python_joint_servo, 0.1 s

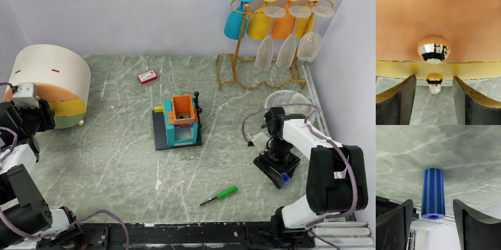R joints 3 87 47 -59 6 -38, 170 -336 50, -14 -11 -98, 65 -76 -1, 51. L joints 28 77 34 18 23 11, 365 429 141, 93 4 -36, 4 -100 1, 47. Camera -180 3 960, 52 -4 -85, -2 -100 3
right.servo_j([0.055, 1.522, 0.829, -1.037, 0.103, -0.659])
right.gripper.move(0.051)
left.servo_j([0.486, 1.338, 0.598, 0.319, 0.406, 0.186])
left.gripper.move(0.047)

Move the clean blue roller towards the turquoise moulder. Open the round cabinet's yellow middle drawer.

right.gripper.move(0.008)
left.servo_j([0.485, 1.337, 0.598, 0.318, 0.407, 0.185])
left.gripper.move(0.003)
